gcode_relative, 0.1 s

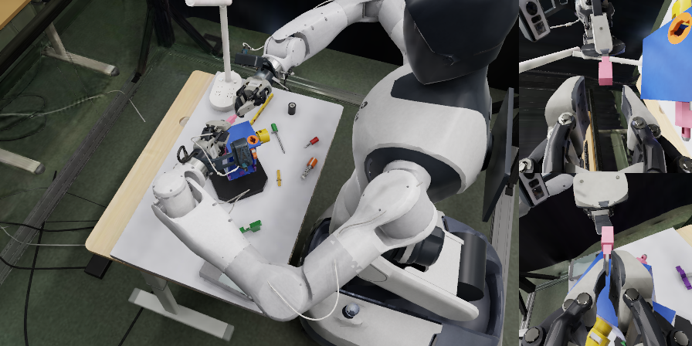R 433 37 332, 18 98 -8, 93 -19 -30, 2. L 445 107 341, -7 -99 -15, -27 16 -95, 31. Camera 110 743 1244, 19 -51 -84, -94 -35 0

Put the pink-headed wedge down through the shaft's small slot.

T1 G91 G1 X0.0 Y0.0 Z0.0 A0.0 B0.0 C0.0 S0.0
T2 G91 G1 X-0.4 Y-3.0 Z-0.8 A0.0 B0.0 C0.0 S30.2
